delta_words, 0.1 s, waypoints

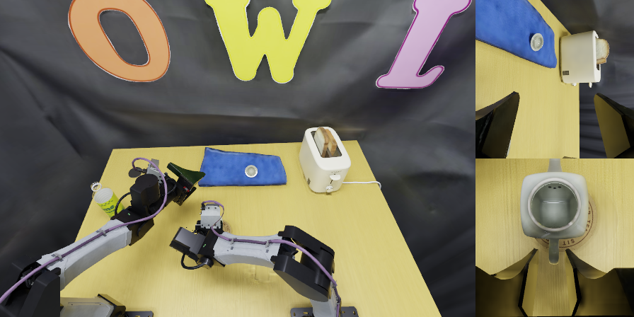R -110 823 343, -3 68 74, 100 3 1, 30. L -157 672 476, 46 26 85, 47 -88 2, 86. Camera 885, -2 76 65, 100 2 0

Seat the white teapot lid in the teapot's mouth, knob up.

R right 10 up 24 near 19 tipnear 2 tipright 2 open 1 L away 1 ccw 1 open 1
